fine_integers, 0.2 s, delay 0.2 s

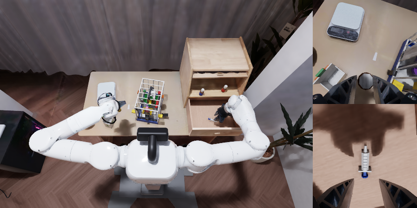R 370 -444 90, 9 24 -97, -95 31 -1, 36. L 360 240 253, 49 6 -87, 33 -94 12, 20. Camera -173 -10 1274, 48 -1 -88, 1 -100 1
36961,-44449,8976,-17108,23630,2113,3606,36023,23978,25336,29551,5503,7948,1965

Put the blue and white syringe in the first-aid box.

36784,-45329,8296,-16995,23865,2186,3504,35268,31822,16460,29950,11800,8042,0
